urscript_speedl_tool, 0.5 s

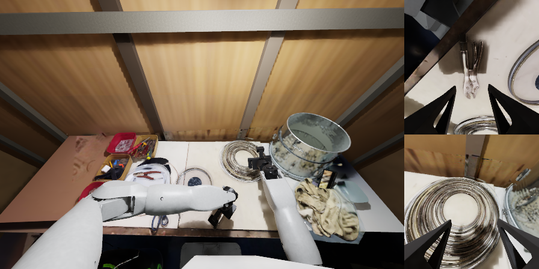R 352 736 438, 8 62 78, 99 -17 3, 89. L 105 791 156, 0 100 -1, -75 1 66, 62. Base. Camera 861, -1 75 66, 100 1 0

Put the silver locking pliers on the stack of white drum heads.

speedl(in_tool([0.000, 0.000, 0.000, 0.00, 0.00, 0.00]), a=5) # right
rq_move(3) # right
speedl(in_tool([-0.023, -0.005, 0.006, -0.01, -0.03, 0.03]), a=5) # left
rq_move(77) # left
set_base([0.000, 0.000, 0.000])
